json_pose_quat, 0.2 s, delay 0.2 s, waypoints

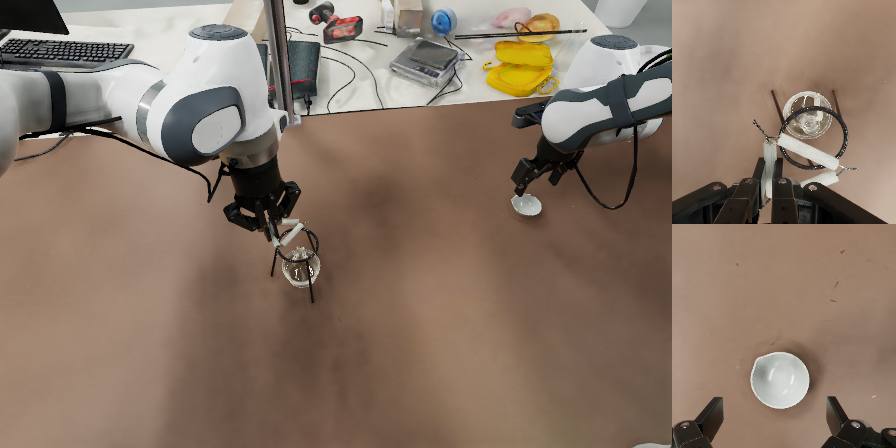R 586 -531 82, -1 0 -100, 24 -97 0, 86. L 456 52 195, -13 -5 -99, 37 -93 0, 9. Camera -2 -12 811, 60 -7 -80, -12 -99 -1
{"right": {"position": [0.586, -0.531, 0.082], "rotation": [0.001, -0.993, -0.122, 0.007], "gripper": 0.086}, "left": {"position": [0.456, 0.052, 0.195], "rotation": [0.014, 0.980, 0.186, -0.068], "gripper": 0.009}}

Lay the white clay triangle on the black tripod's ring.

{"right": {"rotation": [0.000, -0.992, -0.123, 0.006]}, "left": {"position": [0.465, 0.031, 0.187], "rotation": [0.015, 0.980, 0.187, -0.070], "gripper": 0.000}}
